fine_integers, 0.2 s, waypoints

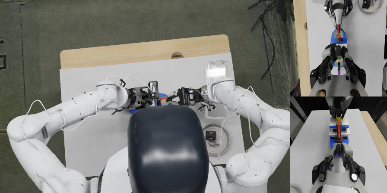R 321 -96 99, -1 94 -34, 100 1 -1, 11. L 321 -8 147, 0 -64 -77, -100 -1 0, 13. Camera 93 29 1625, 16 -1 -99, -9 -100 0
32090,-9567,9873,-14595,-14616,-10151,1064,32064,-796,14685,18255,-18125,6602,1349

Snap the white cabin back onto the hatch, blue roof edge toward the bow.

32092,-9549,9875,-14594,-14627,-10157,0,31937,-608,14167,17987,-18230,6319,0
